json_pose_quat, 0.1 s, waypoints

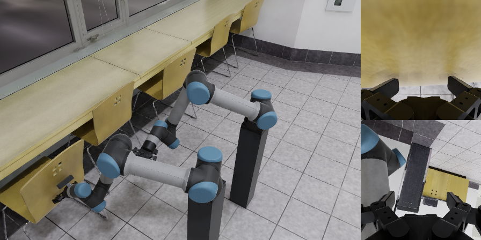R 392 381 -19, -12 92 -37, -95 -21 -21, 85. L 745 656 -196, 79 0 -62, 0 -100 0, 85. Camera -466 1230 1249, 44 -65 -62, -83 -56 0
{"right": {"position": [0.392, 0.381, -0.019], "rotation": [0.416, -0.681, 0.470, 0.377], "gripper": 0.085}, "left": {"position": [0.745, 0.656, -0.196], "rotation": [0.000, -0.899, -0.001, -0.439], "gripper": 0.085}}

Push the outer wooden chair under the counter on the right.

{"right": {"position": [0.391, 0.381, -0.019], "rotation": [0.417, -0.682, 0.470, 0.373]}, "left": {"position": [0.779, 0.659, -0.191], "rotation": [0.003, -0.908, -0.003, -0.419]}}
